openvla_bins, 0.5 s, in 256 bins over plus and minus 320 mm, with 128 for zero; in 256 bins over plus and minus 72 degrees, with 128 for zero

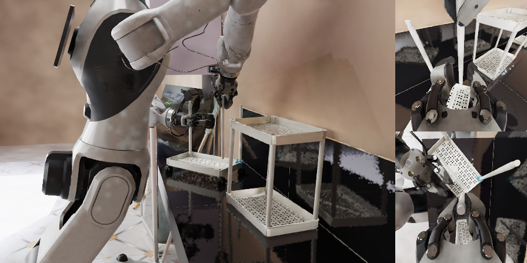R 93 -100 1313, -11 71 70, 98 -4 20, 10. L 50 -35 1343, 92 11 -38, -39 17 -90, 22. Camera 448, 0 -98 -19

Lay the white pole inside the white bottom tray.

128 128 128 128 128 128 0 128 127 128 127 129 125 51
